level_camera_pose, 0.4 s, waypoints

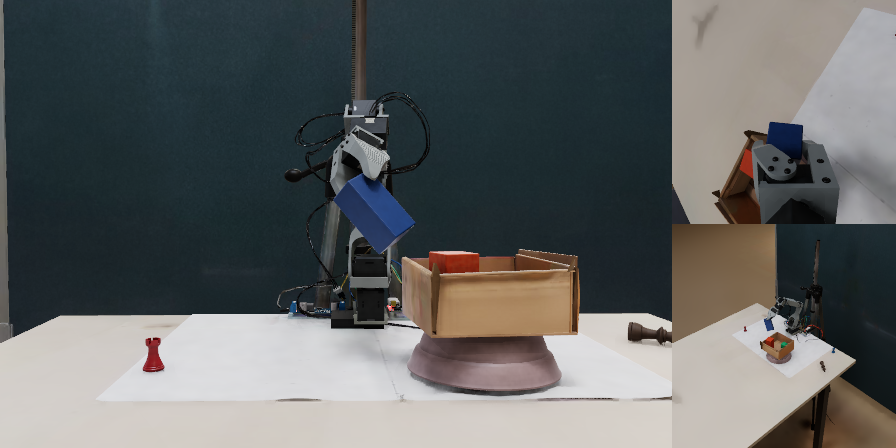R 19 -10 499, -8 71 -70, -52 57 64, 29. Camera 141, 0 5 100, 100 0 0
R505498375492571430448557564029

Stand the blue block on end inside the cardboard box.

R516495374512567427403524507000
